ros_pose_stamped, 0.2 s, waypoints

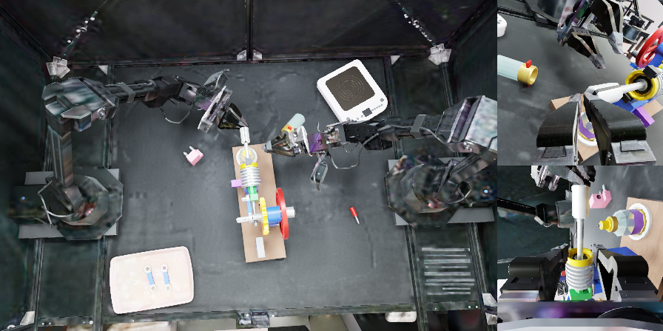R 108 -34 130, -11 96 -26, 2 -26 -96, 27. L 181 28 111, -50 -85 -16, -81 39 43, 0. Camera -158 24 1053, 23 -1 -97, -4 -100 0
right_pose: {position: {x: 0.1075, y: -0.0340, z: 0.1300}, orientation: {x: -0.794, y: -0.042, z: 0.036, w: 0.606}}
right_gripper: {position: 0.0269}
left_pose: {position: {x: 0.1808, y: 0.0279, z: 0.1109}, orientation: {x: 0.518, y: -0.560, z: 0.187, w: 0.619}}
left_gripper: {position: 0.0000}

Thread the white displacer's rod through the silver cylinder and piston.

right_pose: {position: {x: 0.1076, y: -0.0338, z: 0.1301}, orientation: {x: -0.794, y: -0.042, z: 0.035, w: 0.606}}
right_gripper: {position: 0.0271}
left_pose: {position: {x: 0.1701, y: 0.0287, z: 0.1148}, orientation: {x: 0.514, y: -0.562, z: 0.188, w: 0.620}}
